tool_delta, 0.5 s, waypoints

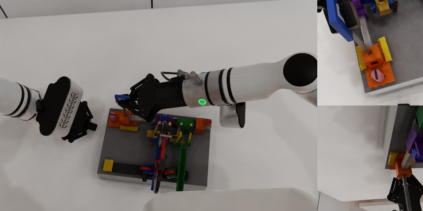R -66 606 294, -86 50 11, -12 1 -99, 5. L -148 718 287, 46 88 12, -32 29 -90, 0. Camera 753, 0 91 43, 100 0 0

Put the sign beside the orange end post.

R501501502500500500495 L501500500500500500500
